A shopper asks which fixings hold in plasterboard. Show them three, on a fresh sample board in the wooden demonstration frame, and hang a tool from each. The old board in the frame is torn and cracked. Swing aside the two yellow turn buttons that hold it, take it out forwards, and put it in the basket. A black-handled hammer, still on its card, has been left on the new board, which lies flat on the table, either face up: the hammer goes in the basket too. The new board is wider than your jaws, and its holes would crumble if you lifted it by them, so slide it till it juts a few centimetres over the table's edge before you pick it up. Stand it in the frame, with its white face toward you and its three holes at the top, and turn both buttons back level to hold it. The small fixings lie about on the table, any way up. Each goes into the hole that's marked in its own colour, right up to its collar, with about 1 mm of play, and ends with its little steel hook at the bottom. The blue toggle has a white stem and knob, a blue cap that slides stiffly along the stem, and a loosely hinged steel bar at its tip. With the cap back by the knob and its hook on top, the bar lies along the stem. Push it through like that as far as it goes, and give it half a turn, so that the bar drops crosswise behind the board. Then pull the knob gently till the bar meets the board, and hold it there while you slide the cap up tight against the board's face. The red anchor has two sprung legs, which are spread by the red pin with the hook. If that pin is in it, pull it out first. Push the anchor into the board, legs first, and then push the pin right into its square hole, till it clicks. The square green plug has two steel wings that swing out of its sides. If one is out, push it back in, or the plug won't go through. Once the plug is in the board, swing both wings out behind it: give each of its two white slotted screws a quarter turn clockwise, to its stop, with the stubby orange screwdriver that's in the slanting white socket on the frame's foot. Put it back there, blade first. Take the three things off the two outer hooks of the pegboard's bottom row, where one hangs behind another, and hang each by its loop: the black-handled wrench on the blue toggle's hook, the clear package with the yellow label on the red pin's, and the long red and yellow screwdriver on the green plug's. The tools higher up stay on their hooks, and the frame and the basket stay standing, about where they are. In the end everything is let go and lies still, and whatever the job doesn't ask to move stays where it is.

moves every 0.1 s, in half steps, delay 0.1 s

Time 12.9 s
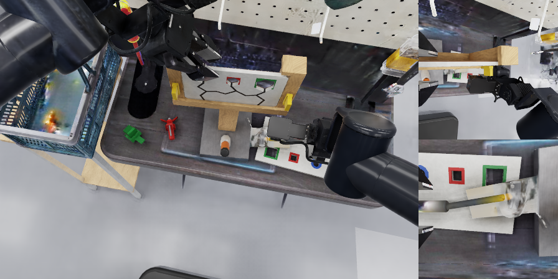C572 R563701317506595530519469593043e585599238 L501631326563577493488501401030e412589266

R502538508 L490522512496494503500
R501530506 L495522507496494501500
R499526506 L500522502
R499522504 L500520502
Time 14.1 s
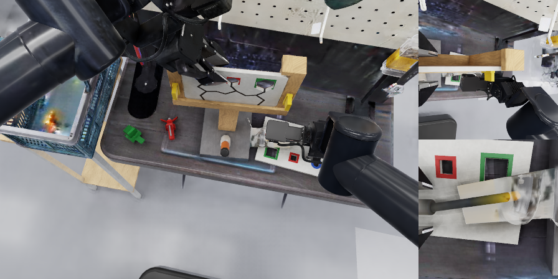C572 R564711319506595530517470594044e575606238 L505637327563577494490500401030e415592267

R497502496e503508493 L491510504
R498502498500500502465e503508493 L491510504498496502470
R498502498498502502465 L491510504498496502470
R498502498500500500476 L491508504498496500483
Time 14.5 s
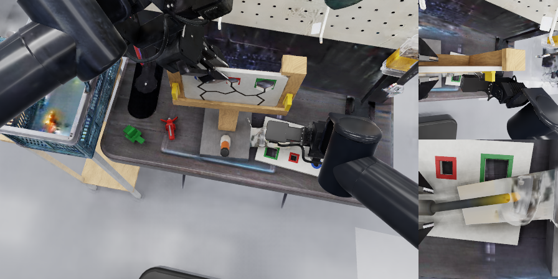C572 R564711319506595530517470594026e576607238 L505637327563578494490501401013e415592267

R500500500500500500491 L500500500500500500493
R500500500500500500491 L500500500500500500493
R500500500500500500491 L498502500498498500493
hold
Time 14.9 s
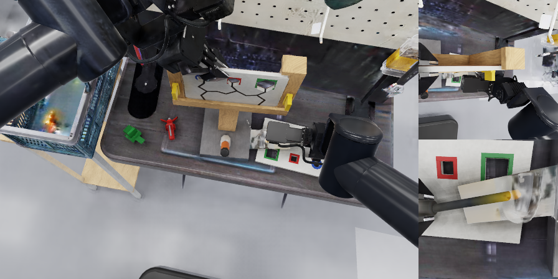C572 R564711319506595530517470594019e577606237 L505637327563578494489501401008e415592267

hold
R505476495 L496500480
R512450487 L494500460
R503440483508498509490 L480502443500498498493
R487444478513494516490 L462506442504492499493
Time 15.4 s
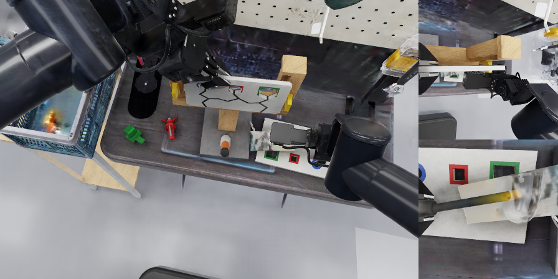C572 R566706316506595530517469594019e584603236 L506636321563577494489501401008e412592265

R485458475511494516490 L456508452502490500493
R484472481512496518490 L445510460504488499493
R482486479515494522490 L431514469508482498493
R483496475515494522490 L425516472506482499493
